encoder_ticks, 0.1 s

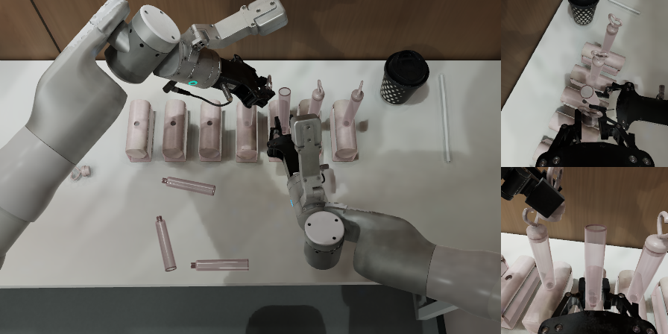R joints 67 34 -105 -94 79 -15 -54, 592 -71 104, 95 18 -24, 19 -98 1, 19. L joints -80 19 69 -62 -41 50 -46, 597 -25 214, 28 -62 -73, -91 -41 0, 21. Camera 146 3 872, 42 -1 -91, 1 -100 2
2813,2440,856,973,2941,1872,1439,19,1142,2260,2829,1344,1580,2614,1525,21

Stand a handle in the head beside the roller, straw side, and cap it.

2809,2436,860,981,2943,1865,1442,0,1135,2256,2835,1352,1569,2618,1533,0
